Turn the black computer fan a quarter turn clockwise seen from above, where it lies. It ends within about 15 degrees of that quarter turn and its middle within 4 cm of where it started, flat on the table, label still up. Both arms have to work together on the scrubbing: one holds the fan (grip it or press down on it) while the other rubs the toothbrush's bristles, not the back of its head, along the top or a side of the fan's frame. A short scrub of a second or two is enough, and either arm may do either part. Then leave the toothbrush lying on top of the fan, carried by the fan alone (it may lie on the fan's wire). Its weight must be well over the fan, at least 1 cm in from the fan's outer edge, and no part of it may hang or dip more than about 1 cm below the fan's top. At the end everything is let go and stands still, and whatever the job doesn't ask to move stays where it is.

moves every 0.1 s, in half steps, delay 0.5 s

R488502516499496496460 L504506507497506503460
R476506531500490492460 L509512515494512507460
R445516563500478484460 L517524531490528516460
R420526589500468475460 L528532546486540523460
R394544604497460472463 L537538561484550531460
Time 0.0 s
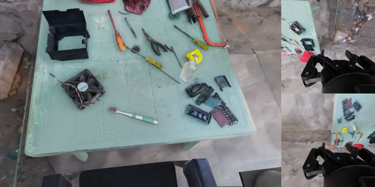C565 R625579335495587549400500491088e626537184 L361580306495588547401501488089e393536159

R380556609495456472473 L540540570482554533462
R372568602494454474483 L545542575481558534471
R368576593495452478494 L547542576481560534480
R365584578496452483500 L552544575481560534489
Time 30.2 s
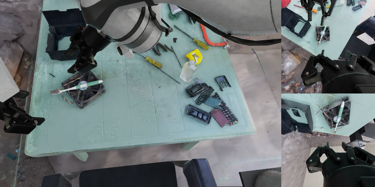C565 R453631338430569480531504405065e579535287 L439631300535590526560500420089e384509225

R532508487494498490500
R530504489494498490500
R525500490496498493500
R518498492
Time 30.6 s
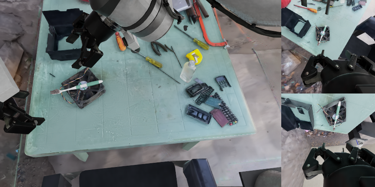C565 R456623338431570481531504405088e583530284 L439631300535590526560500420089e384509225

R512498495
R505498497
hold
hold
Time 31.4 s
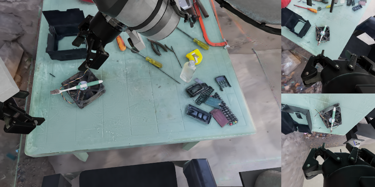C565 R461624336434572478532500405088e585528283 L439631300535590526560500420089e384509225

R496502501
R496502501
R496502501
R496502501
R496502501
R496502501
R496502501
R496502501
R496502501
R495502503
R495500503
R495500503
R495498503
R497498503
R497498503
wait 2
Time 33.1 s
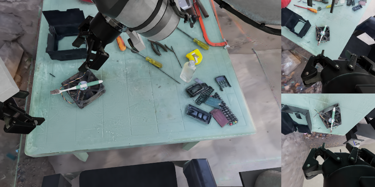C565 R461625336434572478532499405088e585528283 L439631300535590526560500420089e384509225

hold
hold
hold
hold
hold
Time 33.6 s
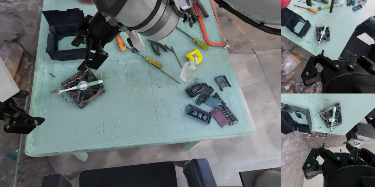C565 R460624336434572478532500405088e585528283 L439631300535590526560500420089e384509225

hold
hold
hold
hold
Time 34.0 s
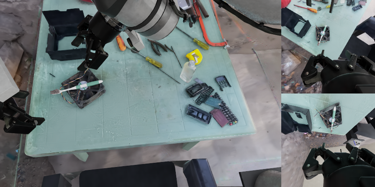C565 R460624336434572478532500405088e585528283 L439631300535590526560500420089e384509225

hold
hold
hold
hold
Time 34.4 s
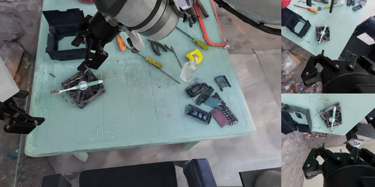C565 R460624336434572478532500405088e585528283 L439631300535590526560500420089e384509225

done
